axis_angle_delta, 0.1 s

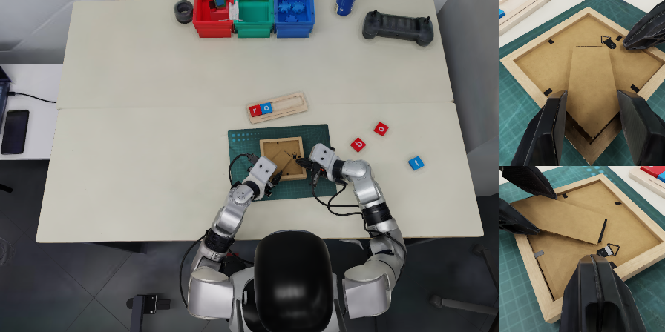R 340 -70 41, 36 80 -49, 91 -41 0, 0. L 321 4 41, 64 -58 -51, -67 -74 1, 39. Camera 19 59 1006, 31 1 -95, -2 -100 -2

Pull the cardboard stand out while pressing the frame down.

right position: -0.3 -0.2 -0.7; rotation: -0.31 0.94 -0.12 1.3
left position: 0.0 0.0 0.4; gripper: 3.4
